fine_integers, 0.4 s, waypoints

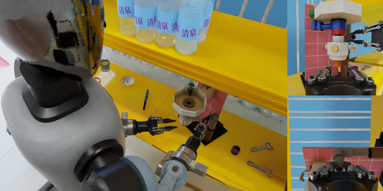R 502 -58 189, 95 33 0, 0 0 -100, 24. L 427 51 103, 84 -54 2, -54 -84 -1, 33. Camera -61 -361 924, 42 56 -71, 80 -60 0
50198,-5849,18879,-13524,9614,-9625,2396,42666,5058,10341,18813,-5558,19206,3311

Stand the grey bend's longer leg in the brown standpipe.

50156,-5573,18106,-13494,9590,-9609,1288,42666,5055,10342,18824,-5553,19199,3373
